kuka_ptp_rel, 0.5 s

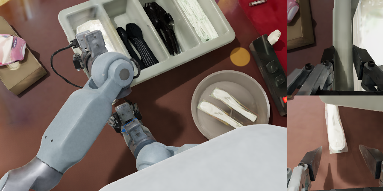R joints -67 74 -30 79 33 1 44, 361 2 51, 77 10 -63, 12 -99 -1, 60. L joints 37 -78 29 -83 -74 30 -76, 522 43 173, 57 20 -79, 7 -98 -20, 23. Camera 102 19 1191, 21 -9 -97, -40 -92 0

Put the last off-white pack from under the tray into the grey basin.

R: PTP_REL {A1 2.62, A2 0.29, A3 -0.76, A4 -4.35, A5 -0.48, A6 1.14, A7 -5.13}
L: GRIP(0.0)
